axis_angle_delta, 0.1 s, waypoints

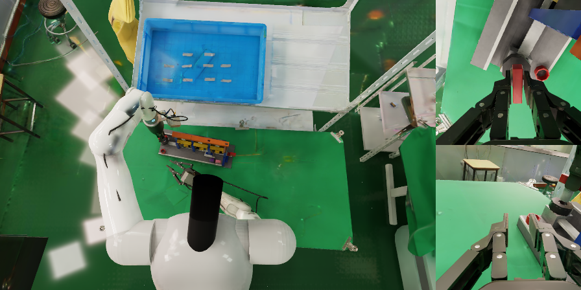R 341 186 76, 56 82 -14, 82 -52 23, 25. L 472 220 112, 0 -2 -100, -96 -27 0, 15. Camera 40 -42 1347, 30 -1 -95, -1 -100 1

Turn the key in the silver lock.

right position: 0.0 0.0 0.0; rotation: -0.11 0.74 0.66 0.5; gripper: 2.5
left position: -0.2 0.2 0.0; rotation: 0.01 0.01 1.00 45.2; gripper: 0.0
